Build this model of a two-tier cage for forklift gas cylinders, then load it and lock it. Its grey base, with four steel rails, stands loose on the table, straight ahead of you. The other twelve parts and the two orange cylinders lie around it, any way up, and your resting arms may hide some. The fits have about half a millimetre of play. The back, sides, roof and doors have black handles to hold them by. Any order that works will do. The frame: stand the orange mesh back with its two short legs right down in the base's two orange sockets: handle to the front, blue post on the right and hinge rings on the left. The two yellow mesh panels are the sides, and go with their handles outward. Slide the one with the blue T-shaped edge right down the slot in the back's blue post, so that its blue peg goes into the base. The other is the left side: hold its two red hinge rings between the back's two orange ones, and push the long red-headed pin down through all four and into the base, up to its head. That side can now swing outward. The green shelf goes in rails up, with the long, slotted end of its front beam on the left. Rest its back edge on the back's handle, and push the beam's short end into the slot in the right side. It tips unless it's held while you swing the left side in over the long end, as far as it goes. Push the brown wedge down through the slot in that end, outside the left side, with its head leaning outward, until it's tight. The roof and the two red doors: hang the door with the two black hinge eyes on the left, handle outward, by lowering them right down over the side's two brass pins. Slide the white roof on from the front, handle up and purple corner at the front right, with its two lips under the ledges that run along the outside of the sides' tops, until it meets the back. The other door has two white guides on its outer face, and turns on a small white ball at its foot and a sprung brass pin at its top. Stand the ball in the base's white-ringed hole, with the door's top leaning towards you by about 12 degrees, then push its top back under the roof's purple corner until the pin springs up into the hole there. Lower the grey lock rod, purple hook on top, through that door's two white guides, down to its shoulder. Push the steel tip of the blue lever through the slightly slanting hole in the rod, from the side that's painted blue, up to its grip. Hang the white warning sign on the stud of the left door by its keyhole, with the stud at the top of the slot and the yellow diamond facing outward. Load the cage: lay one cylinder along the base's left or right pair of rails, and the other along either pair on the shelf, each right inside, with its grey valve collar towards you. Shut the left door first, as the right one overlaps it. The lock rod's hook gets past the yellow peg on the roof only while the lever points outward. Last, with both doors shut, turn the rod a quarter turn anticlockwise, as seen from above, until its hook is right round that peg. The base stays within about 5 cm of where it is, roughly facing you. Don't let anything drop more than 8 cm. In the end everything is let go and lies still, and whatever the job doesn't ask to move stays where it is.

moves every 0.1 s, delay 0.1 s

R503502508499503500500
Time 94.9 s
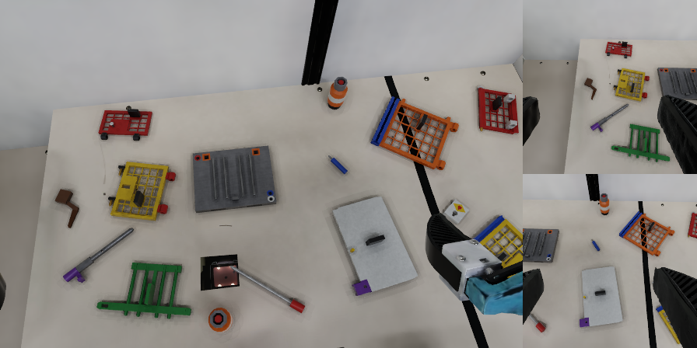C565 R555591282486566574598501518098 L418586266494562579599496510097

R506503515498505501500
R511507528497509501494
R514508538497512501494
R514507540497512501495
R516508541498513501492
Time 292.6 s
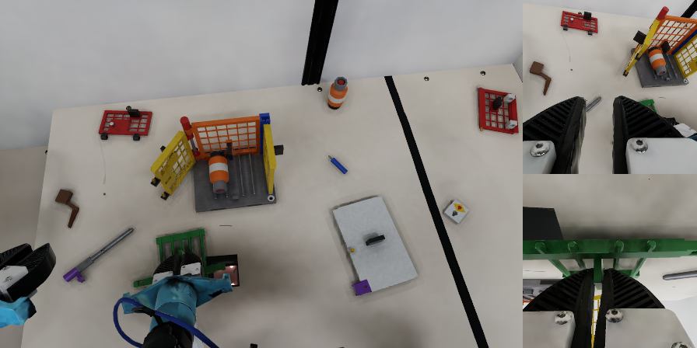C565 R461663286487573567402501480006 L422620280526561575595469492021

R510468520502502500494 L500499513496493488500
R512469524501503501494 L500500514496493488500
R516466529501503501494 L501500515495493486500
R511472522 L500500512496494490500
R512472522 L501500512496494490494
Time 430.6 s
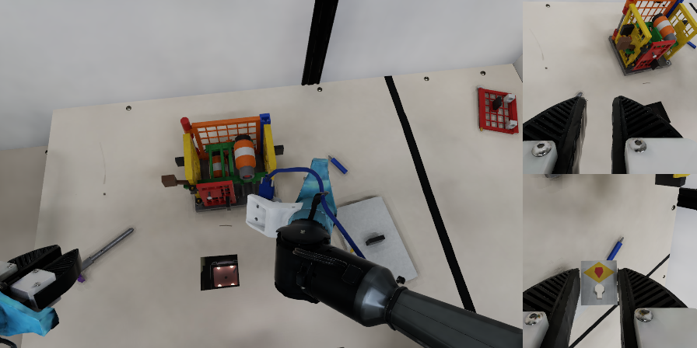C565 R520647309523575562499436577031 L431621279536563569593473476019

R469487485500479486490
R470486484501479486490
R470486483501479485490
R471486482502479485490
R471486481502479485490
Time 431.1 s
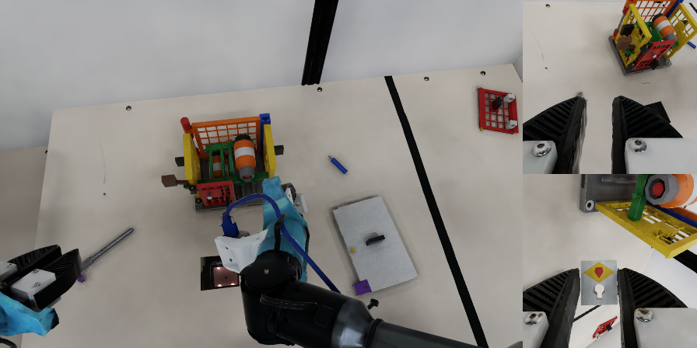C565 R508644303517571568468439572031 L431621279536563569593473476019

R472486480502479485490
R474489485503480485490
R476491490504480485490
R478496498505481484490
R478498504506481484490
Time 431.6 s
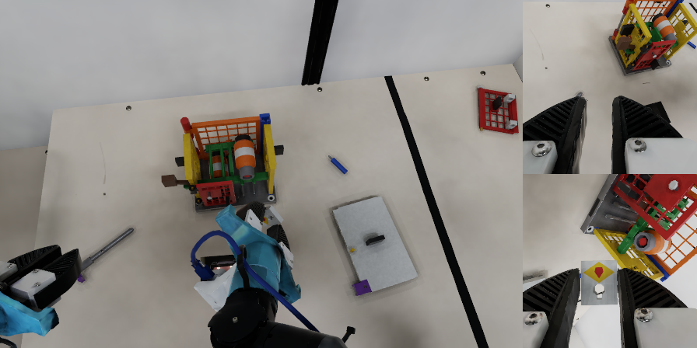C565 R498641297510567574436447556031 L431621279536563569593473476019

R478500507507481483490
R477501508507481484490
R475502507506481484490
R475503506506481484490
R474504505506481483490
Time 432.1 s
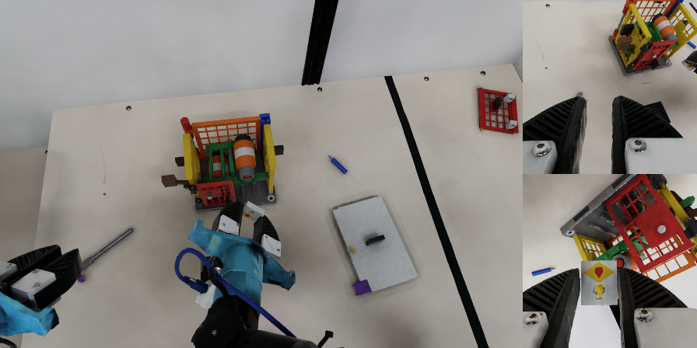C565 R491643300506559581414462534031 L431621279536563569593473476019

R474504504506480483490
R474505503506480483490
R474505502506481484490
R475506501506482484490
R478506500506483485490
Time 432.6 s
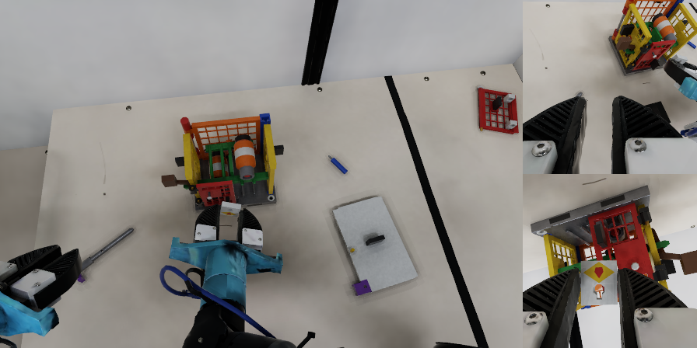C565 R482647302497553585402483507031 L431621279536563569593473476019

R482504500505487488490
R486502502504490491490
R489501504503493493490
R490500505502494495490
R491499506502495495490
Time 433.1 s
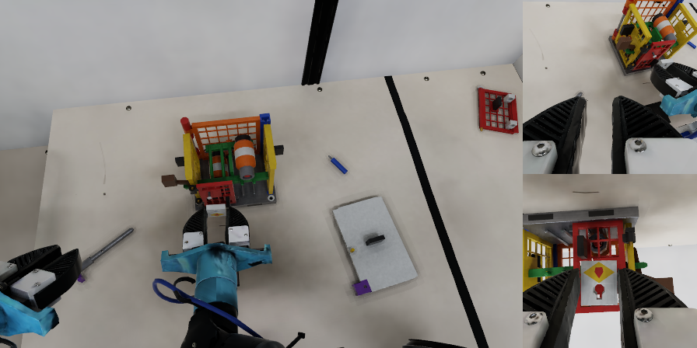C565 R477650302491550586400497491031 L431621279536563569593473476019

R493498508502496497490
R494496509502497498490
R495496508
R496495505
R497495503
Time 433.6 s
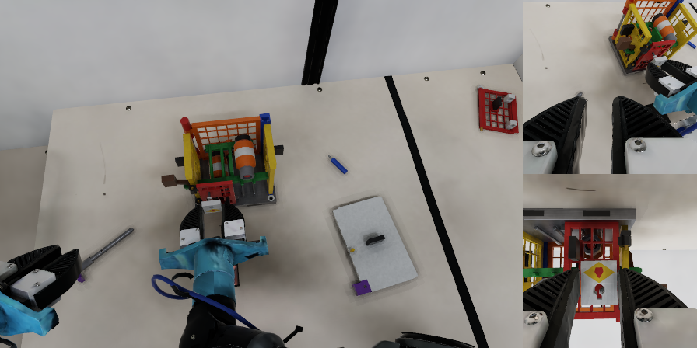C565 R475651305489549586401501487031 L431621279536563569593473476019

R497495502
R497495502
R497495502
R498496501
R499497501
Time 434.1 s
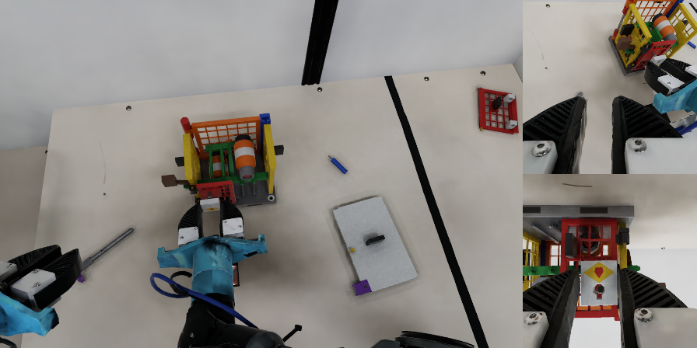C565 R475651305489549587401501486031 L431621279536563569593473476019

hold
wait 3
R501500502500502501490
R502501503501503501490
R502501503501503501490
R503501502
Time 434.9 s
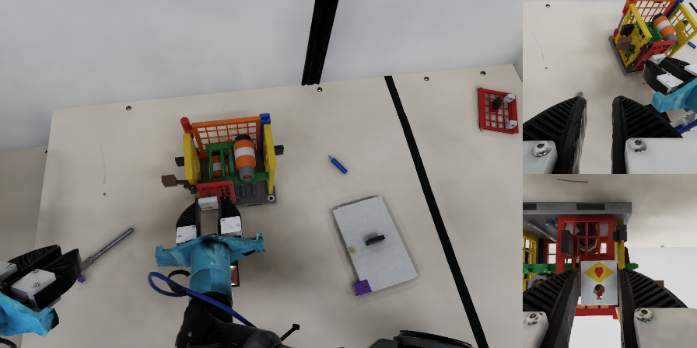C565 R474650306489548587401501486031 L431621279536563569593473476019

R502500501
hold
hold
hold
hold
hold
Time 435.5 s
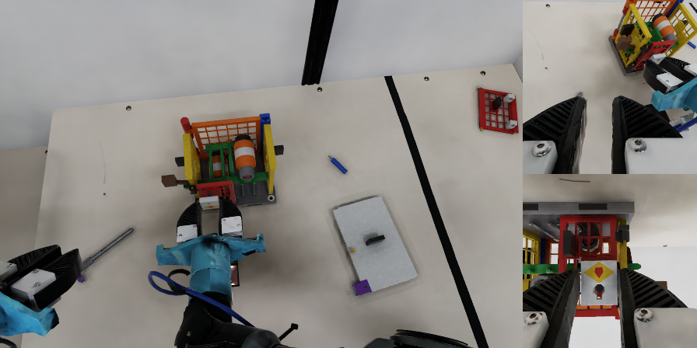C565 R475650306490548587401501488031 L431621279536563569593473476019

hold
hold
R499501499
hold
hold
R500500500
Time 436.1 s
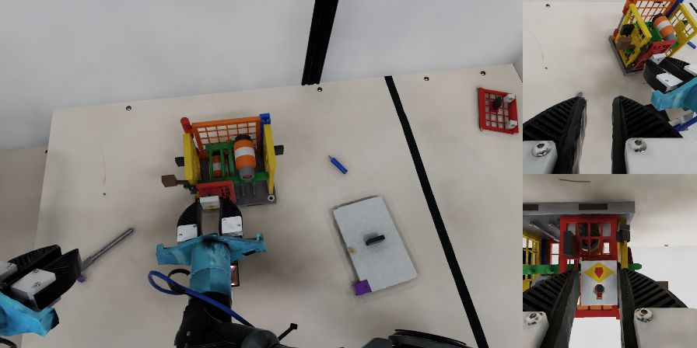C565 R475650306490547587401501488031 L431621279536563569593473476019

R499500501
R499500503499499499490
R499500504
R499501505
R498502503
R499502502
R499501500
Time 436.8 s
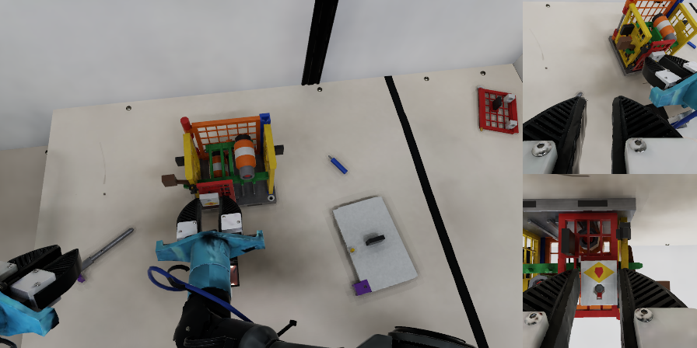C565 R474650307490548587401501489031 L431621279536563569593473476019

hold
hold
hold
hold
hold
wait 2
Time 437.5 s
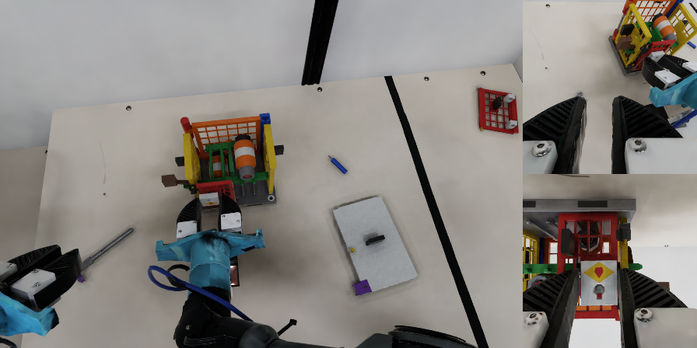C565 R474650308490548587401502488031 L431621279536563569593473476019

R500500502
R500500503
R500500505
R500500506499500501490
R500500504
R500500502
hold
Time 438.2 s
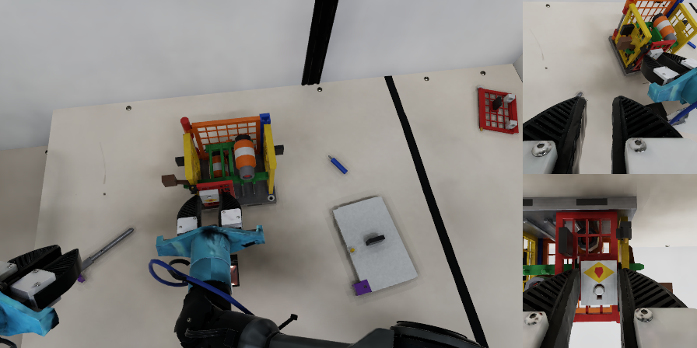C565 R474651309490549587401501488031 L431621279536563569593473476019

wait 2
R499499499
R498500498
R499500498
R499501498
R501501500
R503501501
R501502499
R499503498
R499503498
R499503498
R501503499
R503502501
R502504500
R499505498
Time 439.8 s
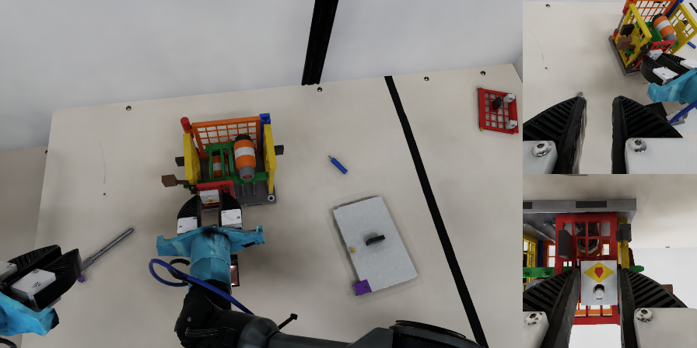C565 R474651309490549586401500488031 L431621279536563569593473476019

R498505498
R499504499
hold
hold
hold
hold
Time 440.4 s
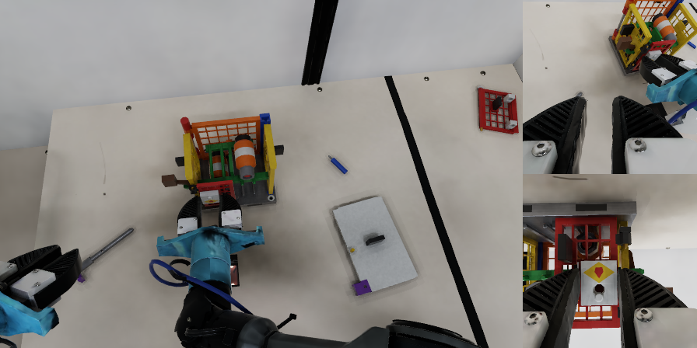C565 R474652309490549587401500488031 L431621279536563569593473476019

hold
hold
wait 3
R500501499500500500514
R500501499500500500508
R500501499500500500506
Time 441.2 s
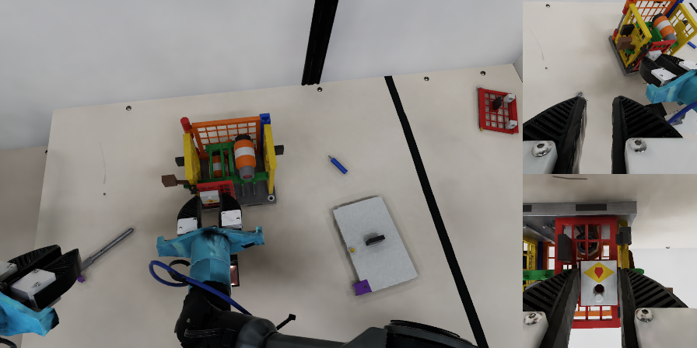C565 R474652309490549587401501488035 L431621279536563569593473476019

hold
R501498501
R501498501
R500498501
R500497501
R500497501
R500497500
R500498500
R500498500
R500498501
R500498500
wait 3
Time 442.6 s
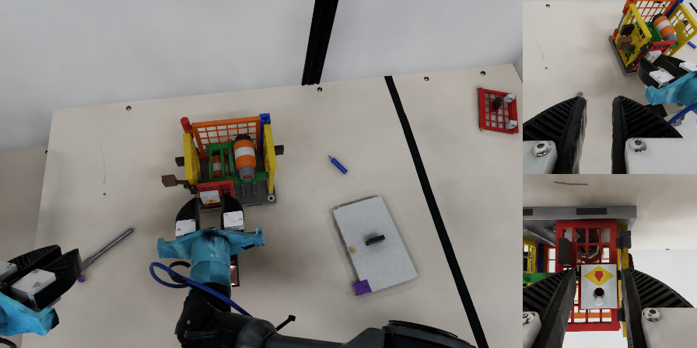C565 R474653309490549587401501488038 L431621279536563569593473476019

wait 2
R501497496
R503495491
R508491484499502500500
R515488480498505501500
R528487485496511503494
R538486492495516504494
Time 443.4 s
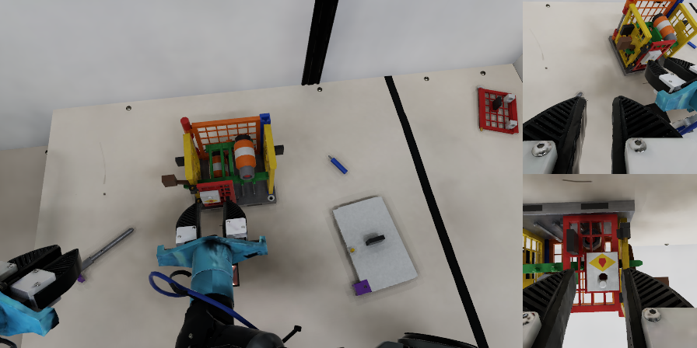C565 R476649304491549587400498491038 L431621279536563569593473476019

R532491497496513503495
R535493498494514503492
R539493499493516504493
R534495499493514503495
R537495497492515504492
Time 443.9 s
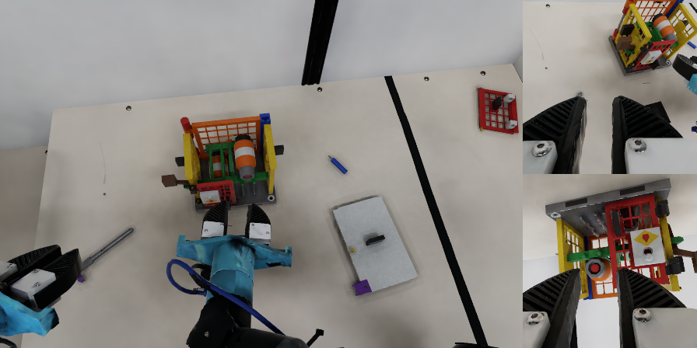C565 R489643302503555584401491510030 L431621279536563569593473476019

R541496494491517505493
R533498494493514504495
R535500495492515504495
R537502495490516506495
R540505498488519508500
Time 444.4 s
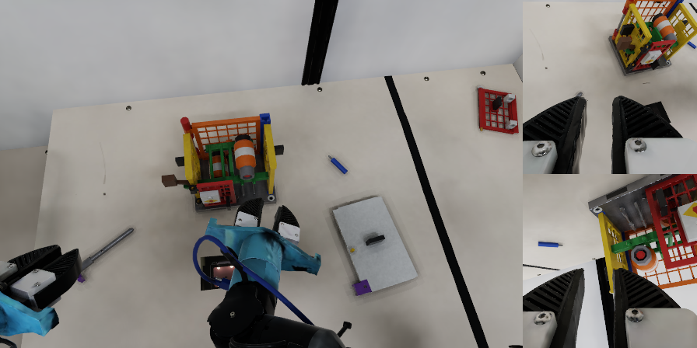C565 R502640301515563576406485531023 L431621279536563569593473476019

R540507499488520509500
R537508499488519510500
R535508498488519510500
R531508497488518511500
R528507496489518512500
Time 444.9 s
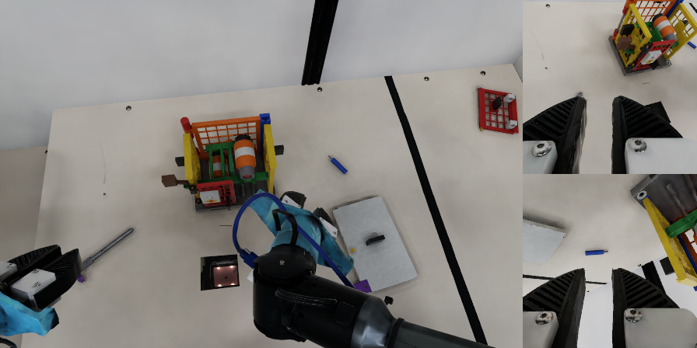C565 R518641301524576561421479558022 L431621279536563569593473476020

R524506495490518513500
R522505494490518514500
R519504493491517515500
R516503493491517516500
R513501494492516517500 L503499503500503501500
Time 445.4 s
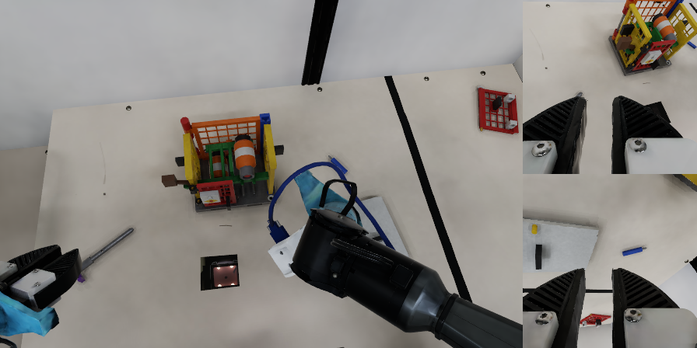C565 R529642300525587543445476580022 L431621279536563569593473476020

R512500494493516517500 L507499507499506502500
R508498495494516518500 L516497514499512504508
R507497495495516519500 L522495520499516506508
R505496496496516518500 L528496523499519508510
R503495497497515518500 L532497524499520508507
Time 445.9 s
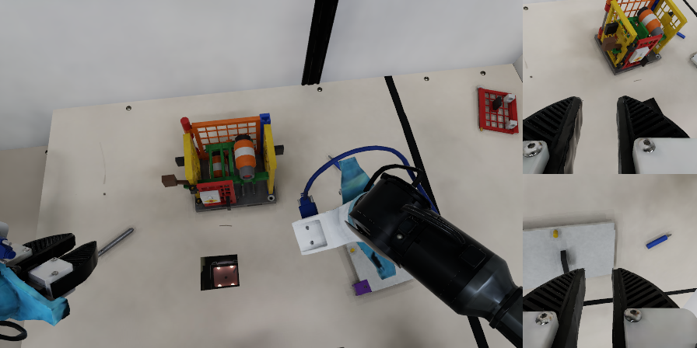C565 R536641297514594530473474593022 L437621283544565562590475463028

R500496498498511514500 L524498518500514506500
R498495500499510513500 L526498517501514506507
R498494500499510514500 L530499517501515506506
R498494501500509513500 L530499517501514506500
R498492502500509513500 L533500515501514506507
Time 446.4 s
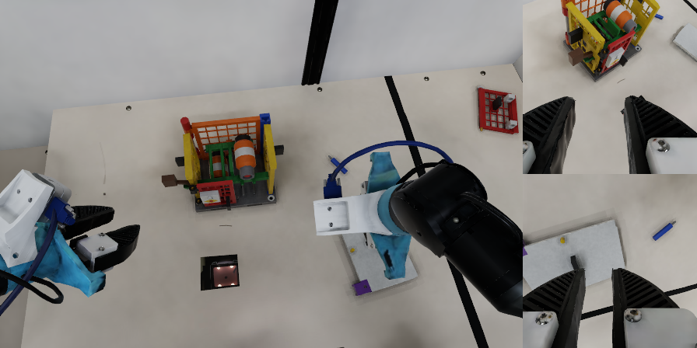C565 R539638296503597526495474596022 L450622290552570549580481443038

R498491502501510514500 L536501514502514506507
R498490503501510514500 L538502514502514506500
R497489504502510514500 L539502512503514506506
R497488505502510514500 L540503510503514506506
R497487505503510514500 L542503509504514505500
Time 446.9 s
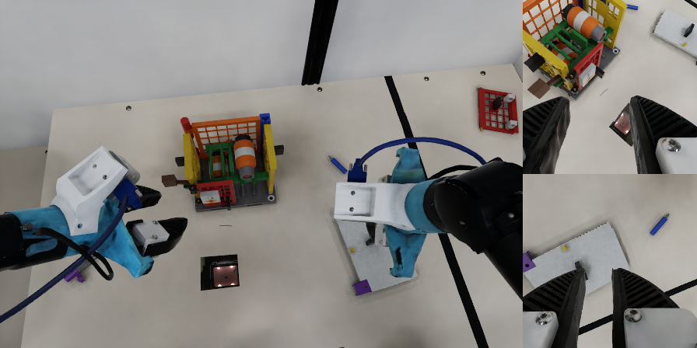C565 R540634296491596526514475596022 L465624294556573538567486427048

R496491505502506511500 L529501507503510504500
R496490506503506511500 L529501506503509503506
R497488506503507512500 L533502505504510504505
R498485507504509513500 L541503504504512504500
R497488507504507510500 L530502503503508503500
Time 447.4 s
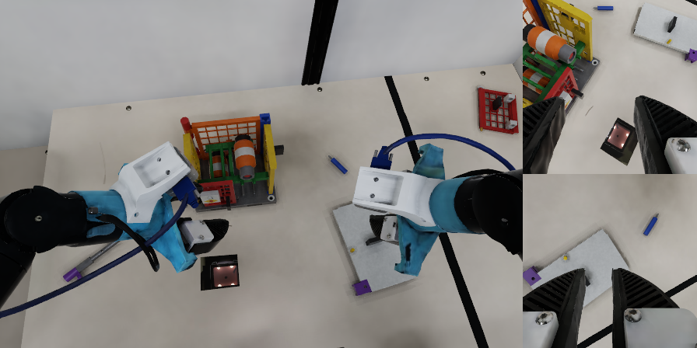C565 R541630297481594530529476593022 L480626296558576530555490417055

R498487507504507510500 L530504504503507502500
R499485508505508511500 L533506506504506502500
R499482509505510513500 L540507507504507502500
R498486508504507510500 L529504505503505502500
R498485509505507510500 L529505505503504501500
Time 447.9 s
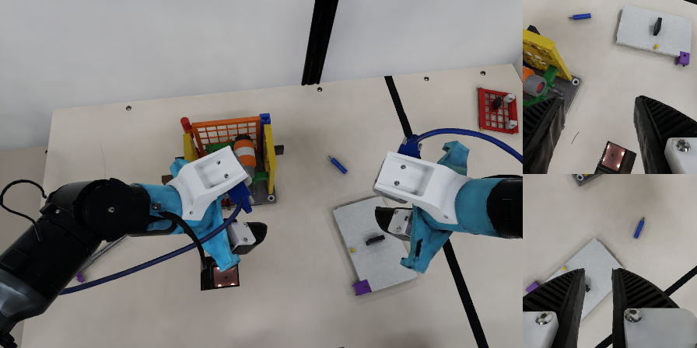C565 R542625298473590536543478588022 L494631296559577524546493411055

R500482509506508511500 L533507505504504501500
R501478510507509513500 L540510506504505501500
R500483509506506510500 L530507505503504501500
R500483509506506510500 L530507503503503500500
R501480510507508510500 L533508501504503500500
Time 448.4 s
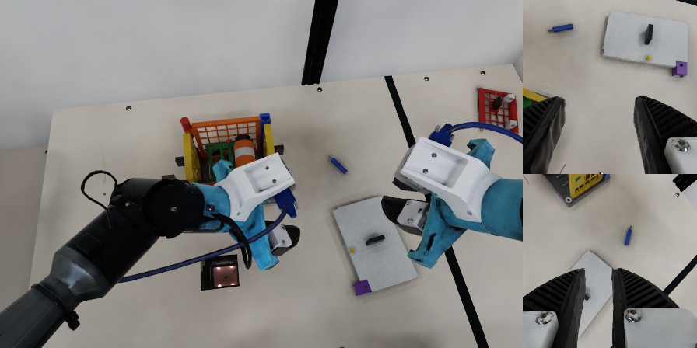C565 R543619299467584543554479581022 L507636297559578522540495409055

R503477510508509512500 L540510500504504500500
R501481509507507509500 L530506501504504500500
R502480509507507509500 L530506499504504500500
R503478510508508510500 L533508497504504500500
R505474511509510511500 L539510495504504500500
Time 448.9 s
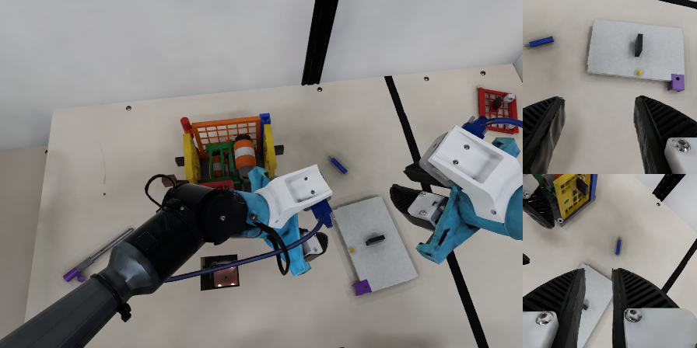C565 R545613301463577552565481574022 L519642296560578520536496407055

R503479510508507509500 L530506496503503499500
R504480509507506508500 L526505496503503499500
R504481508507506508500 L524504497504503499500
R504481508507506507500 L525503496504503499500
R503483507507505506500 L523502496503502499500
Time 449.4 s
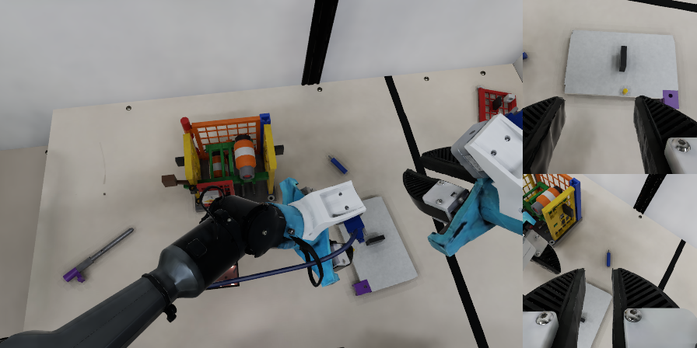C565 R547605303461568563574483565022 L531648293560578518531498405055

R503485507506504506500 L519501497503502499500
R502487507505503505500 L515499499503502499500
R502488507505503504500 L513498500503502499500
R501489506504502503500 L512497500503501499500
R502489505504503503500 L511497499503501499500
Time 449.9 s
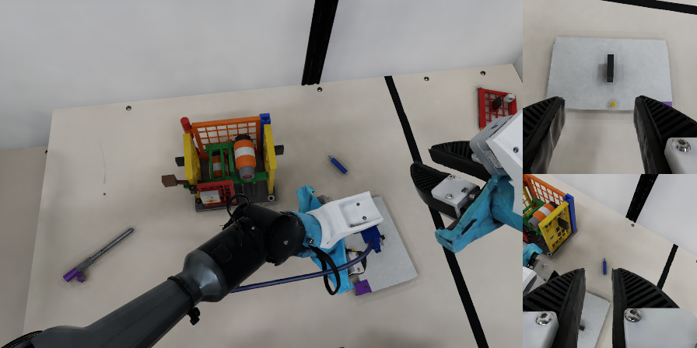C565 R548602304460564566577484561022 L536651291560578517529498404055

R502489506504503503500 L511497499503501499500
R502488506505503504500 L512497499503502499500
R501489506505502503500 L510496500503501499500
R501491506504502503500 L507495501503501499500
R500493506503501502500 L505493502503501499500
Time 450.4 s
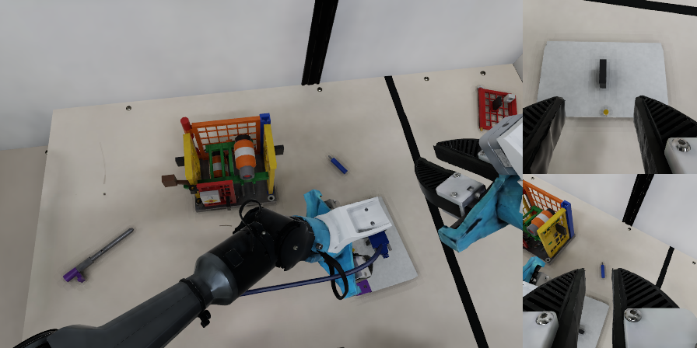C565 R549600304461561569579485559022 L539652290561578516528498404055

R501494506503501502500 L504493503503501499500
R501495505503501501500 L504493503503501499500
R501495505503501501500 L504494503503501499500
R500496505 L503495502
R500497503 L502497501
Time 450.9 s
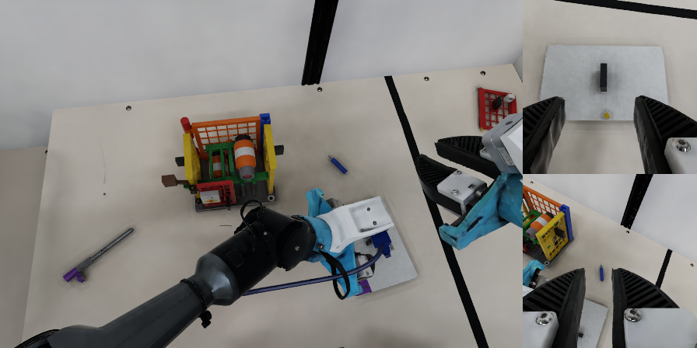C565 R549599305461560570580484558022 L539651290561577517528499404055

R500499502 L501498500
hold
hold
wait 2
L503502501500500500495
L506506502500499500495
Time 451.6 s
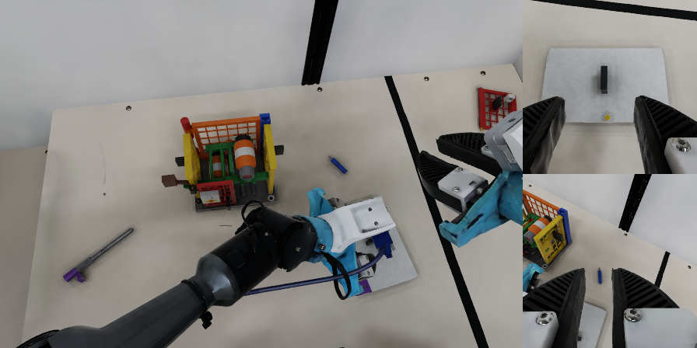C565 R549598305461558571580484558022 L540651290561577518528500404054

L512513503500499500480
L515519504500499500482
L511516503499499500490
L510515503499499500491
L510513503499499500492
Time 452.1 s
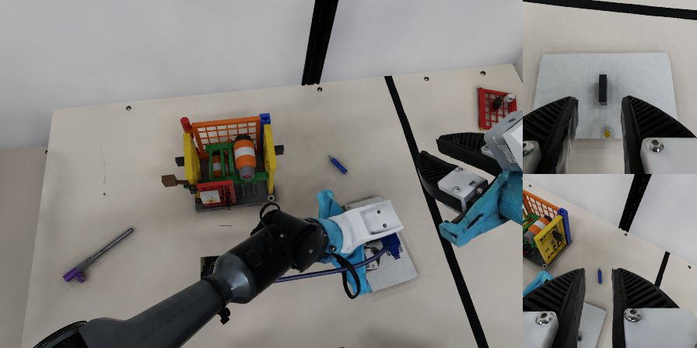C565 R549598305461558571580484558022 L544656292561577519527502404032

L510512503
L507510502
L505509502
L505508502
L506508502
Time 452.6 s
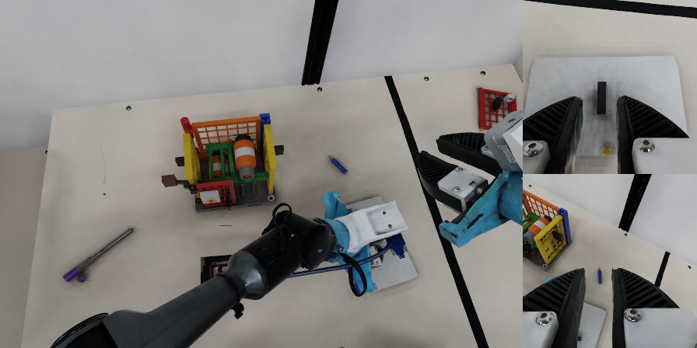C565 R549598305461558571580484558022 L548660293561577519527502404026

L506508501
L504507501
L503506501
L503505501
L502504501
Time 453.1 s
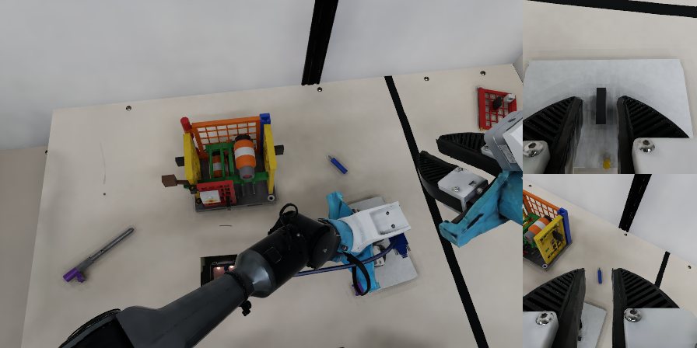C565 R549599305461559571580484558022 L549662293561577519527502404026

L501503500
L500503500
L500502500
L500502500
hold
hold
